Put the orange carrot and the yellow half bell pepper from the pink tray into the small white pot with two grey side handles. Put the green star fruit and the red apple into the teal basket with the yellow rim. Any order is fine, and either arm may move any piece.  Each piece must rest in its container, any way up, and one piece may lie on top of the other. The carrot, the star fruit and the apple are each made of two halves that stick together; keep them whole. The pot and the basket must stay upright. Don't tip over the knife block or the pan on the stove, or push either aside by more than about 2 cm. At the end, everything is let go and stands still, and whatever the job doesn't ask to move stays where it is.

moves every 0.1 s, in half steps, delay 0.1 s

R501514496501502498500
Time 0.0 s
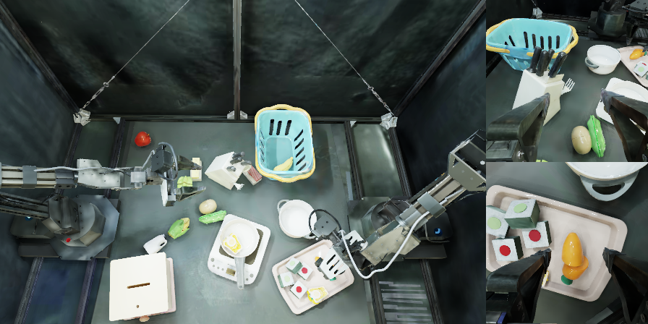C563 R564735292476596513575509565061 L476700341593533517520494402060

R506546484502504494500
R511572475503506490500
R514568477503506490500
R509538486502502494500
R502514494
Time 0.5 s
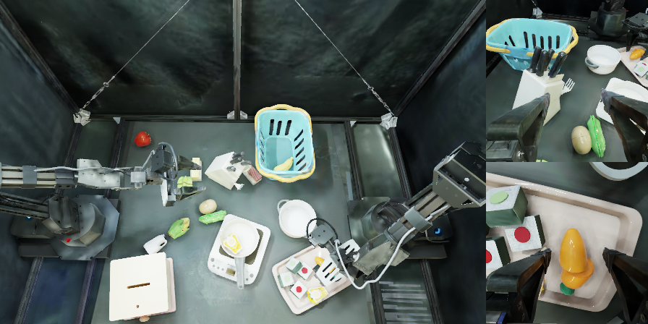C563 R566746288483597516578503563061 L476700341593533517520494402060

hold
hold
hold
hold
R500498500500502503460
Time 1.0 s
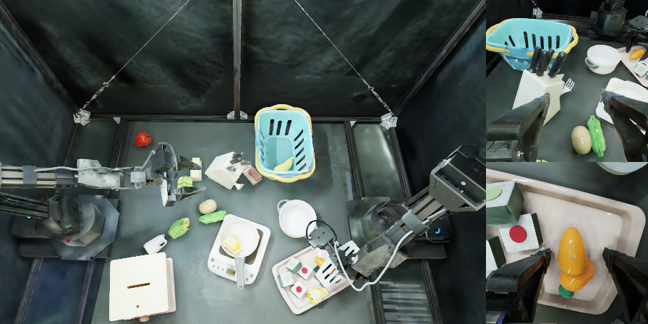C563 R566747288483597516578503563061 L476700341593533517520494402060

R500498500500502503460
R498498499500500500460
R500498500500500500470
R500500500500500500471
R500500500500500500471
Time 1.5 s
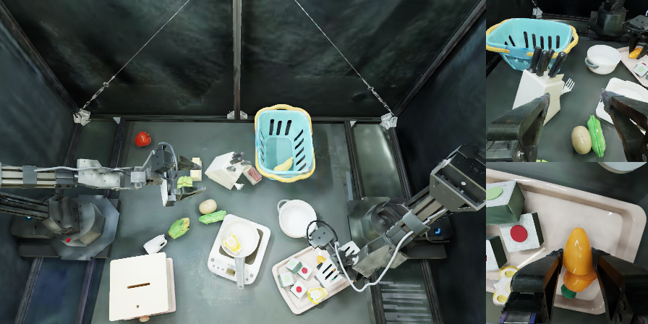C563 R566747288483597516578503562030 L476700341593533517520494402060

R498498499499500502472
R498450499
R500402500
R481394526501504498490
R464410553504508498490
R450424575505514497490
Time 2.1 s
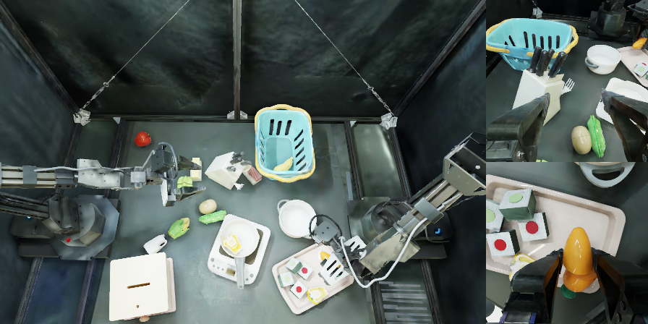C563 R564732292483597518577502563030 L476700341593533517520494402060

R446428580505516497490
R446428577505514497490
R444428576505514497490
R443426577507514498490
R444428579507512498490
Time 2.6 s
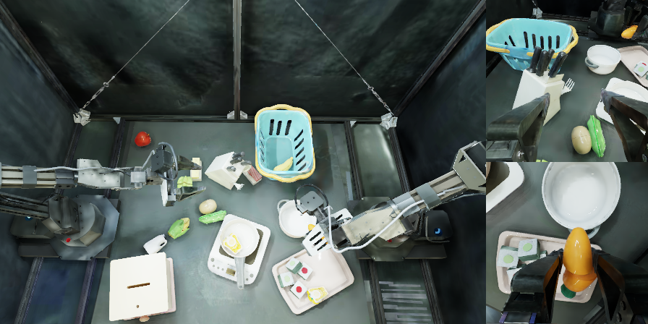C563 R553717309489596524582496556030 L476700341593533517520494402060

R462452552504508498490
R478476526
R488490505
R489494501
R492496501
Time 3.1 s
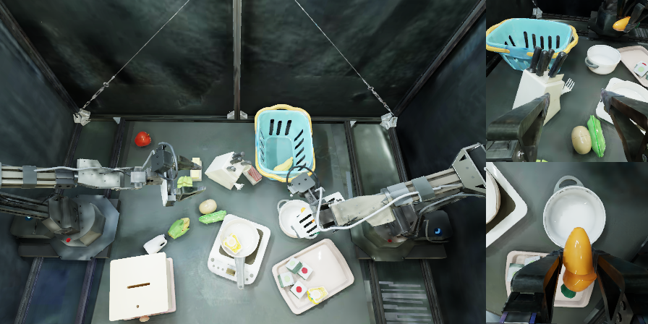C563 R550712315491596526584493554030 L476700341593533517520494402060

R492494501
R493496502
R496498502
hold
hold
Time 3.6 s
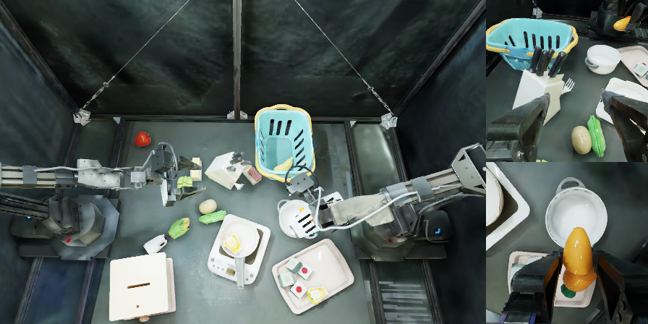C563 R549711315491596526584494553030 L476700341593533517520494402060

hold
R495514506
R487552518501504498490
R483604533504506495490
R493644546503506490490
R510658547502506488490
R526642540499506489490
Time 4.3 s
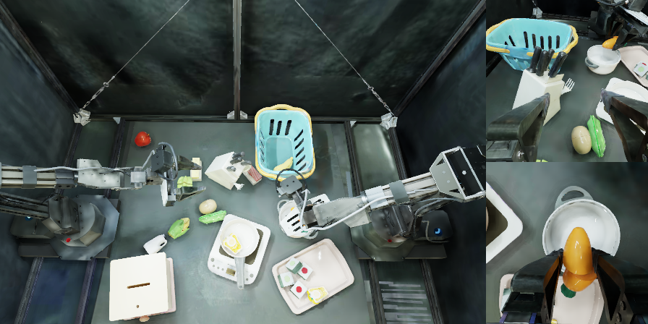C563 R545732322494596528586490551030 L476700341593533517520494402060

R529600524496504492490
R522552511
R517522504
R514510499
R514506499
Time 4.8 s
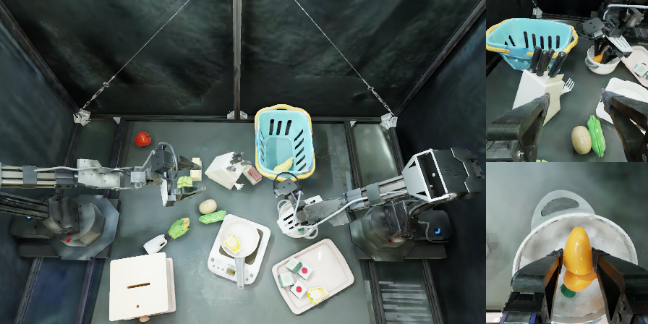C563 R547744325497596526586489550030 L476700341593533517520494402060

R514506499
R516506500
R511504499
R507502498
hold
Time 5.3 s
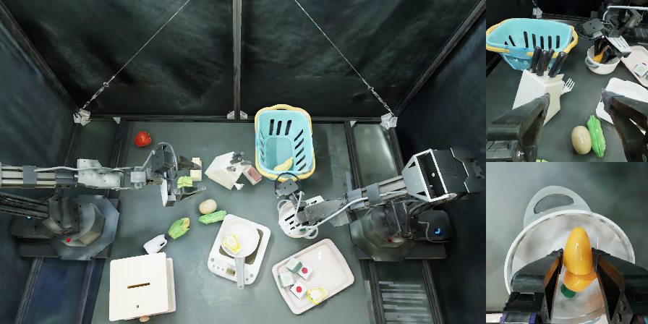C563 R549745325499596527586488549030 L476700341593533517520494402060

hold
hold
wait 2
R498498499502500501514
R498498499502500501512
R500498500500498500509
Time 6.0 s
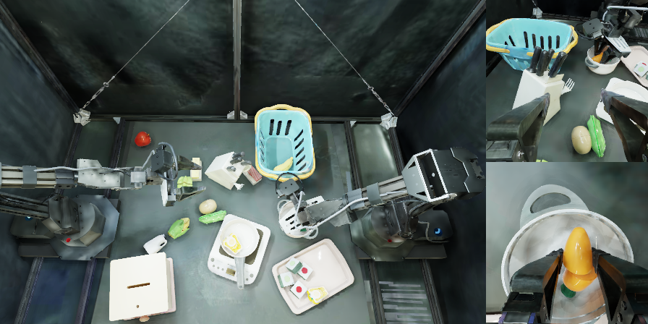C563 R549745325499596527587488548040 L476700341593533517520494402060

hold
hold
hold
R498454490
R499406483
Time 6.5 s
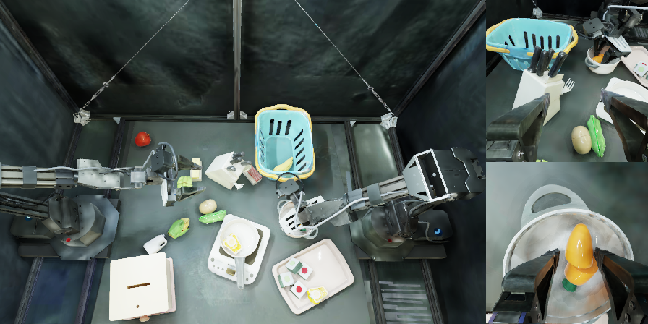C563 R549743325499596527586487549041 L476700341593533517520494402060

R506396474499490504520
R516410469496480507520
R511448478498484506512
R506478490499492502500
R504498498
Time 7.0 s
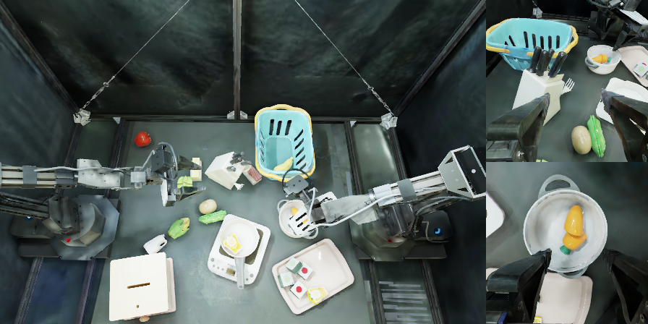C563 R551727320494597525582491556060 L476700341593533517520494402060

hold
hold
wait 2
R494502485499490502500
R489512444492466506500
R488522386483436511500
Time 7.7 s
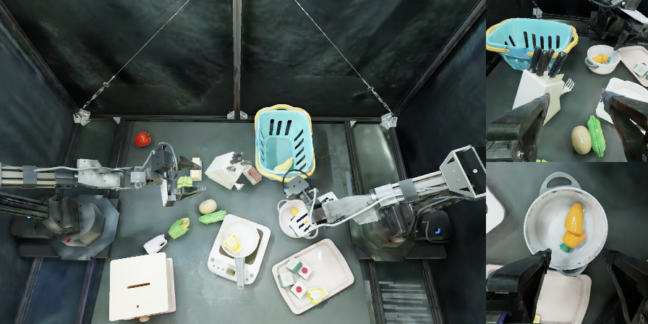C563 R551727317491597523578492562060 L476700341593533517520494402060

R498526337476408516500
R516524307471394520500
R538520305471392522500
R552512322472402524500
R558506359476422522500
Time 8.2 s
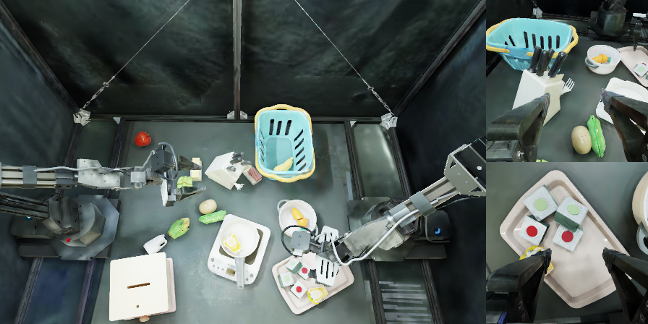C563 R555732279472595488511515598060 L476700341593533517520494402060

R545502409483450514500
R522500458489478507500
R504500485496494502500
hold
hold
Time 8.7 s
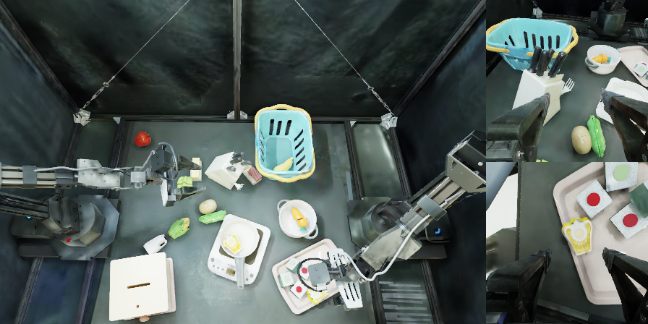C563 R561732268470592475488522597060 L476700341593533517520494402060

hold
R492518494
R482556485498498499500
R472588484
R478586492
R486550501
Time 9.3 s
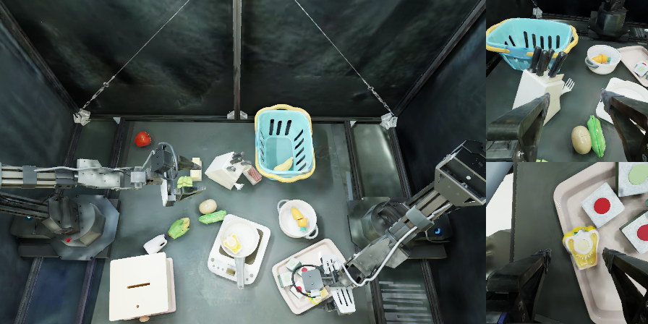C563 R558744265471592474486523596060 L476700341593533517520494402060

R495522506
R499508507
R499504507
R499506507
R499506507
R502506507
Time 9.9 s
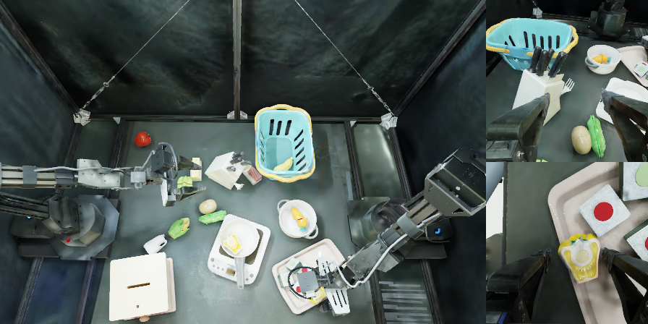C563 R557746265470592474486523596060 L476700341593533517520494402060

R500504506
R500504506
R500504506501502498460
R500504506501502498460
R502502504501500498460
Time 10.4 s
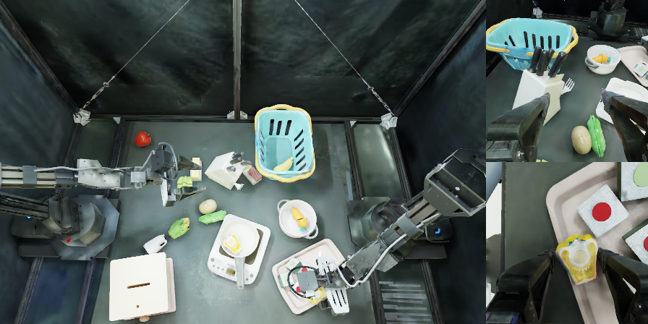C563 R557746265470592474486523596045 L476700341593533517520494402060

R503502503501500498460
R503502503501500498460
R503502503500502497460
R512454502
R523408501
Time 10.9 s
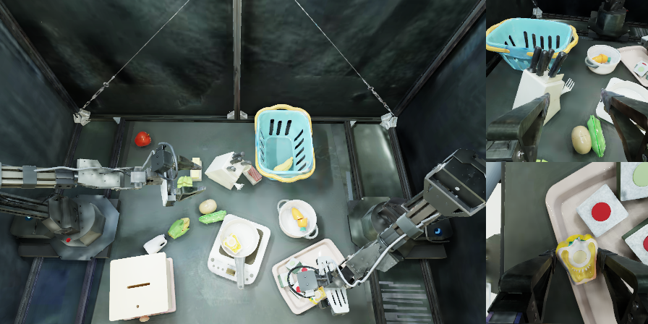C563 R558745266472593475488522597045 L476700341593533517520494402060

R504392527500508503490
R483400551501514508490
R470414574501520508490
R463416584501524508490
R463416584501524508490
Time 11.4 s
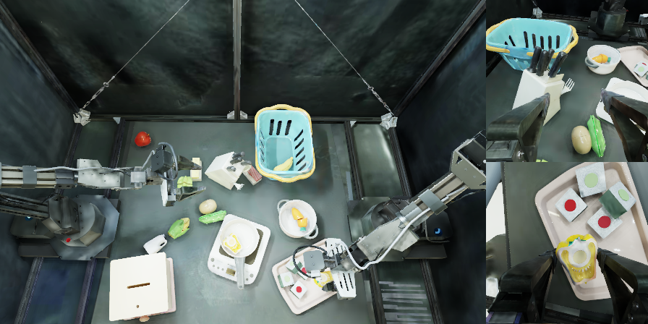C563 R557727279469593481499519598045 L476700341593533517520494402060

R465416583501524508490
R465416583502524510490
R463416584504524508490
R465414585504524508490
R464414587502524510490
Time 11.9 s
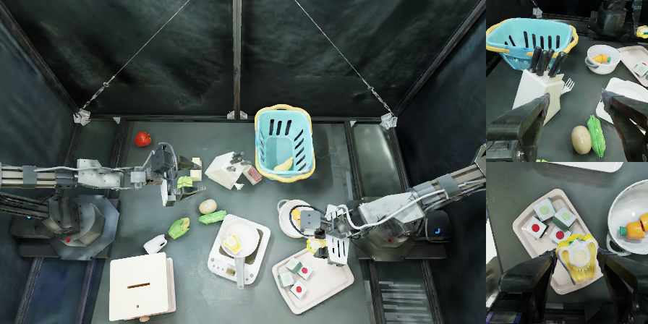C563 R552712299464593491517516597045 L476700341593533517520494402060

R473438553501514508490
R482462521499506507490
R487478497
R487480494499498504490
R487480494500498506490
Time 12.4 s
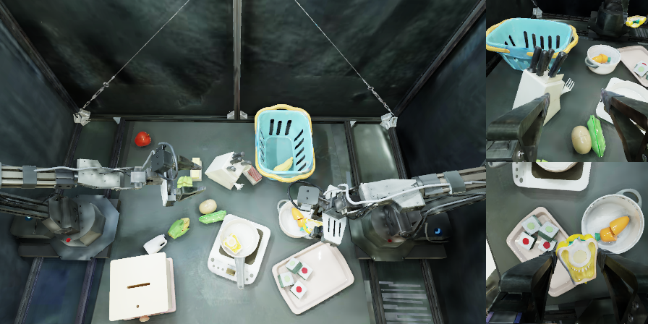C563 R549706307462592494524516596044 L476700341593533517520494402060

R491488495
R495494496
R497498497
hold
hold
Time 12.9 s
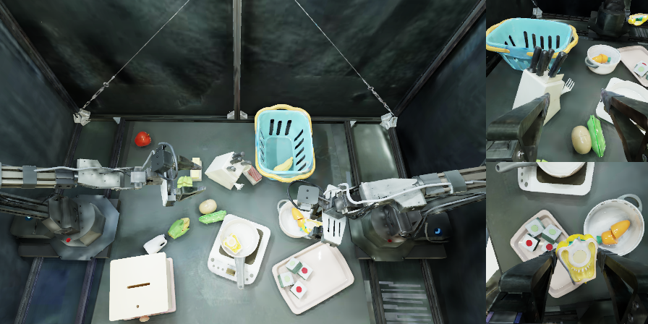C563 R548705306460592494523516596045 L476700341593533517520494402060

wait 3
R494514508501498498490
R479552525507494495490
R468598551513488490490
R473640576518486484490
R489654585518486481490
R508640575514488483490
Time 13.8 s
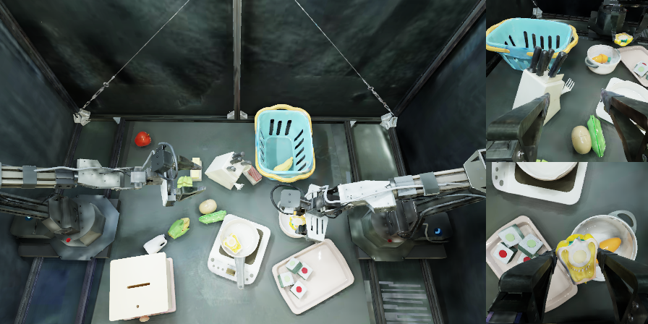C563 R541724316466594499513505599045 L476700341593533517520494402060

R518600554510492488490
R518554528504496493490
R515524513
R513510506
R515506504
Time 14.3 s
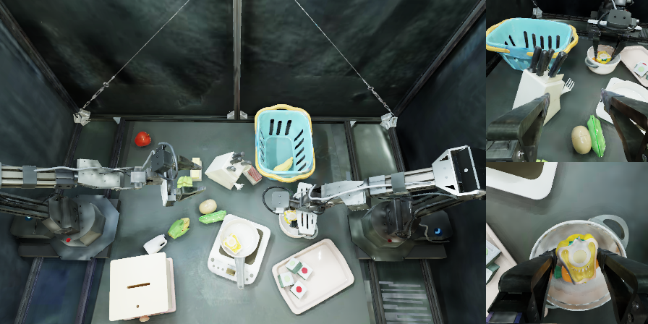C563 R542736322470595502508500600045 L476700341593533517520494402060

R516508503
R513506503
R510504503
R507502501
R504500501
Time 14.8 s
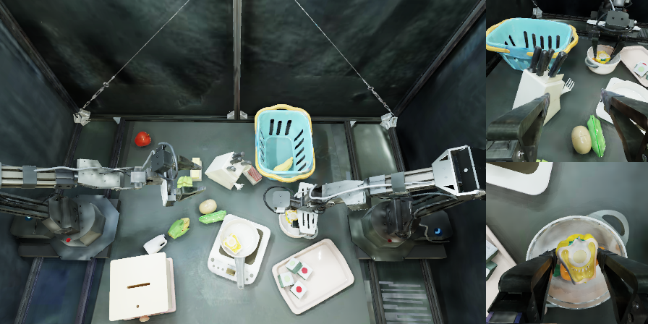C563 R543737323472596502509501600045 L476700341593533517520494402060

hold
hold
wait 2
R500500500500500500514
R500500500500500500510
R500500500500500500508
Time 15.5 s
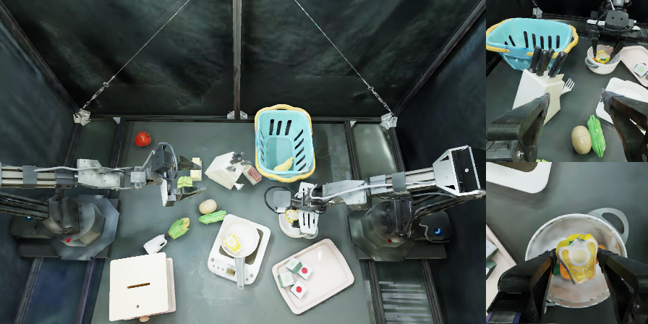C563 R543737323472596502509501600054 L476700341593533517520494402060

hold
hold
hold
R500456500500500500507
R500410500500500500507
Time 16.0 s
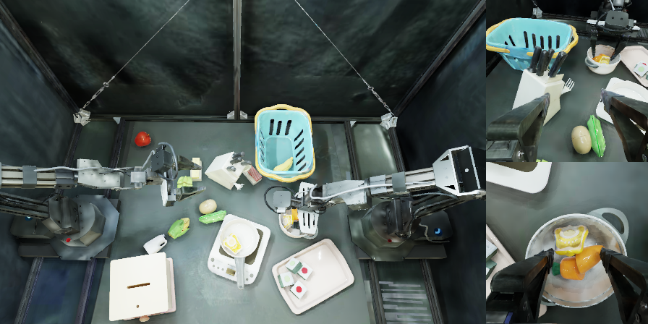C563 R544736323472596502509501600056 L476700341593533517520494402060

R494422500
R490458502
R490486502
R490490502
R490490502
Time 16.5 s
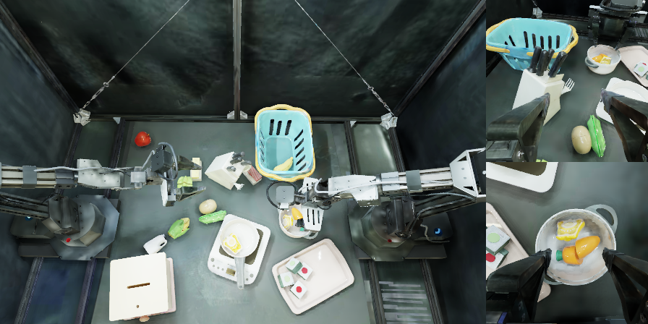C563 R545727322473596501508501600060 L476700341593533517520494402060

R489490504
R492494501
R496498502
hold
hold
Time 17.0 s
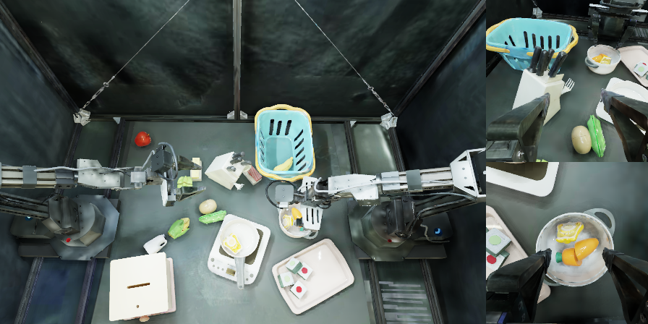C563 R544726323472596502508501600060 L476700341593533517520494402060

hold
L500504503499498502500
L501512508492494506500
L501522517486488514500
L502532525479482519500
L504536532472474524500
L500544537468468528500
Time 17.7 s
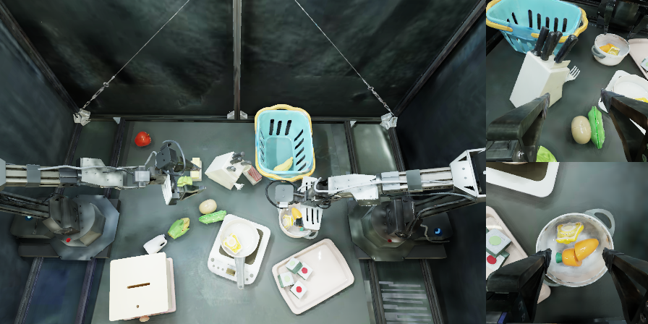C563 R544726323472596502508501600060 L474708344586547522532484407060

L495550537465462533500
L489552535460456535500
L481550531458450538500
L473548527459448539500
L468544520462446539500
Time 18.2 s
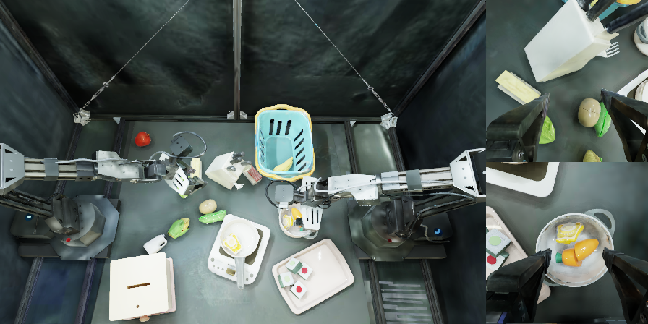C563 R543726323472596502508501600060 L469721350558577527568473432060

L463538513465446539500
L462528508469446537500
L461520503472450537500
L463514498477454533500
L467506496480458530500
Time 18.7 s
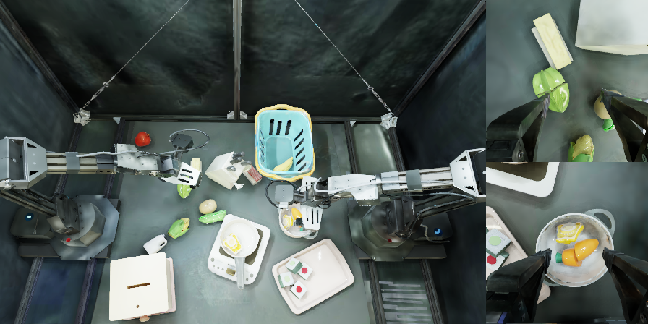C563 R543726323472596502508501600060 L459730351522595521595485472060

L475500495485466524500
L483496496490474518500
L492492501495484512500
L500490503499492504500
L505490504
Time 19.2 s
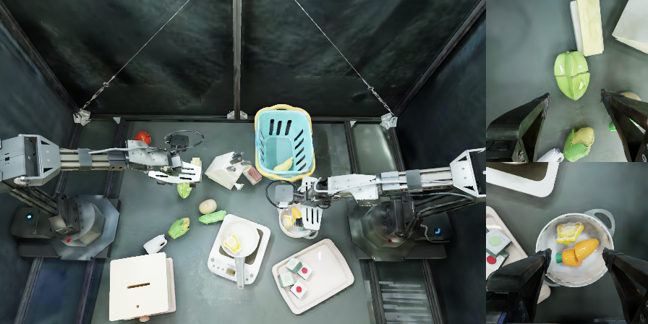C563 R543726323472596502508501600060 L455732349504599515599498490060

L507488504
L507490504
L507490504
L507490504
L503494503
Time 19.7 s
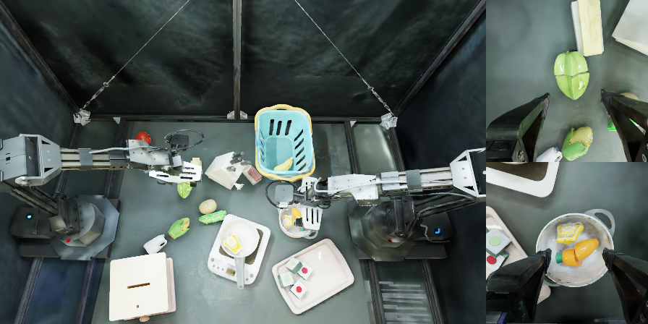C563 R543726323472596502508501600060 L455731349504599516600497491060

L502496501
L502496501
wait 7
L502530507500498500500
L496586520500494503500
L489610522499490504500
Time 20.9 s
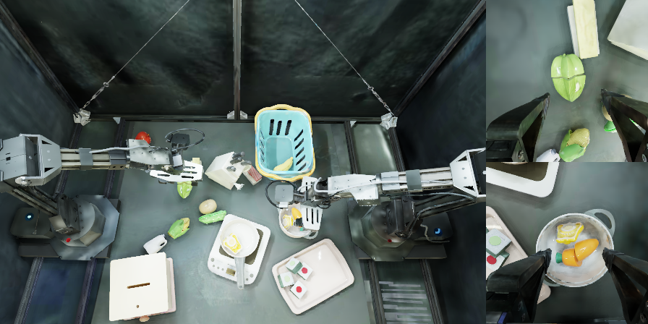C563 R543726323472596502508501600060 L457734351506598517600495491060

L481582513498492506500
L482542503498498506500
L487524494
L485524493498500506500
L485524493498500506500
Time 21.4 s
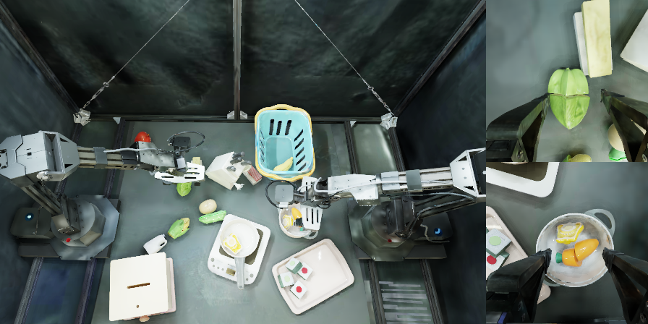C563 R543726323472596502508501600060 L457741354505598518600495495060

L486524491498500506500
L486524491498500506500
L486524491498500506500
L486524491496502505500
L486524491496502505500
L488524493496502505500
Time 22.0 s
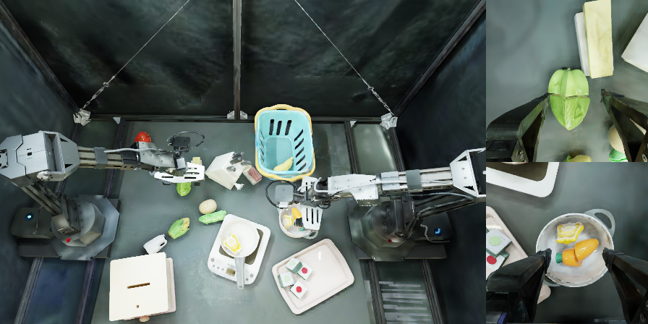C563 R543726323472596502508501600060 L456741354505598518600496495060

L488522493496500505500
L489522491498500506500
L488512490498502506500
L486494486496500505500
L484486484496500505500
L487486487
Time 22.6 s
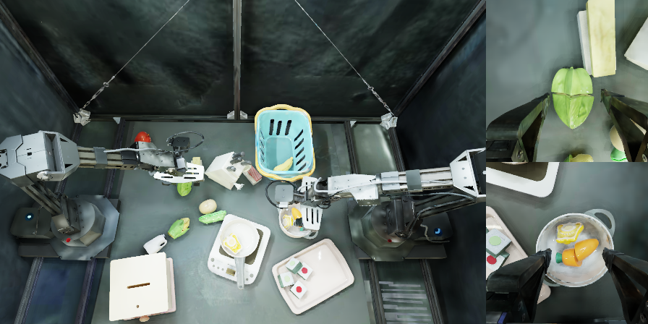C563 R543726323472596502508501600060 L455740353504599517600497497060

L492494491
L496502492
L496504492
L496504492
L496504492
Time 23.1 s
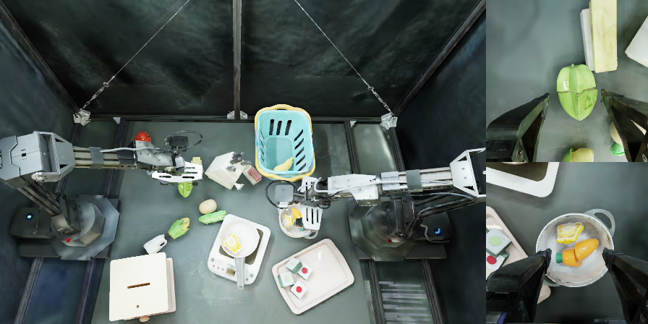C563 R543726323472596502508501600060 L455739353504599517600497496060

L495504496
L495504496
L495504496
L497502497
L496502499
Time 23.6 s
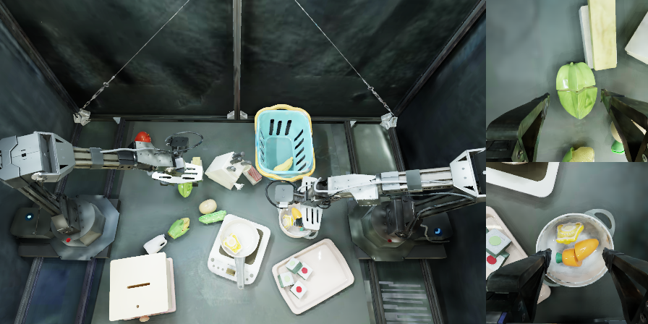C563 R543726323472596502508501600060 L455739352503599516600497495060

hold
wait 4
L503510503502498501500
L508530506502492501500
L509538508502490501500
L507526504502492501500
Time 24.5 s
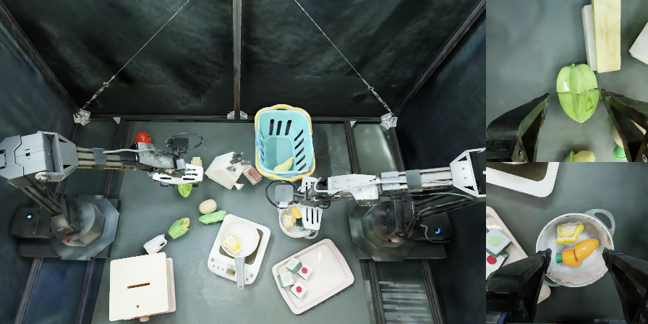C563 R543726323472596502508501600060 L455743353502599517600498498060

L504512501
L504504501
L504504501
L504502501
L504500501
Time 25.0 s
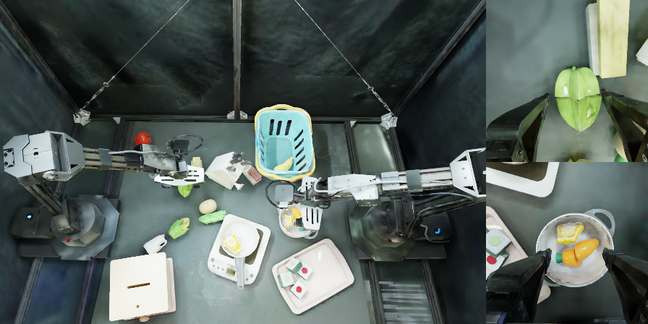C563 R543726323472596502508501600060 L455745353501599517600499500060

L506500502
L504500501
L504500501
hold
hold
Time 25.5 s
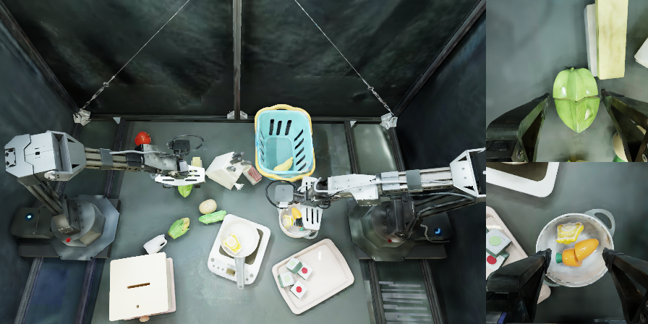C563 R543726323472596502508501600060 L455745353501598517600499500060

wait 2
L500500500500500500460
L500500500500500500460
L500500500500500500460
L500500500500500500460
L500498500500500500460
